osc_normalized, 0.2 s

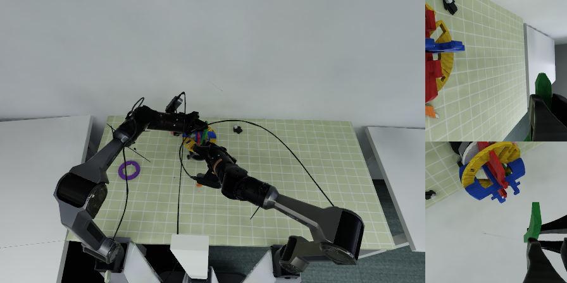R 292 -19 288, 80 32 -50, 0 84 54, 22. L 378 2 276, 28 -82 -51, -6 -54 84, 11. Camera -128 -32 944, 55 0 -83, 3 -100 2

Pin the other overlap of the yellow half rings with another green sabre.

[0.003, -0.005, 0.008, -0.010, -0.013, -0.004, 0.54, 0.000, 0.000, 0.000, 0.000, 0.000, 0.000, 1.00]
